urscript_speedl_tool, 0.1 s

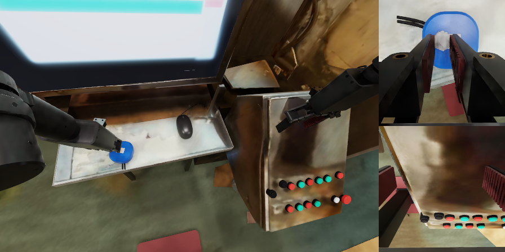R 352 391 236, -3 100 4, 98 2 19, 86. L -189 480 183, 0 97 23, 100 1 -6, 16. Camera 544, 8 86 50, 100 -10 0

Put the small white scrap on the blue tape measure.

speedl(in_tool([0.000, 0.000, 0.000, 0.00, 0.00, 0.00]), a=5) # right
rq_move(0) # right
speedl(in_tool([-0.007, 0.018, 0.026, -0.01, 0.06, -0.03]), a=5) # left
rq_move(220) # left
